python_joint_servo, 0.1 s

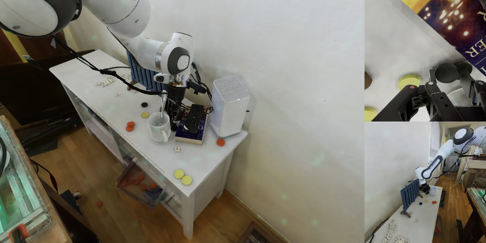R joints -37 63 30 -90 -45 121 -148, 557 -137 18, -34 -8 -94, -24 -95 17, 39. Camera 187 -588 593, 50 51 -70, 70 -71 -3
arm.servo_j([-0.640, 1.099, 0.518, -1.565, -0.781, 2.111, -2.590])
arm.gripper.move(0.039)

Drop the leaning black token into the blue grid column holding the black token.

arm.servo_j([-0.639, 1.097, 0.519, -1.572, -0.786, 2.115, -2.592])
arm.gripper.move(0.000)
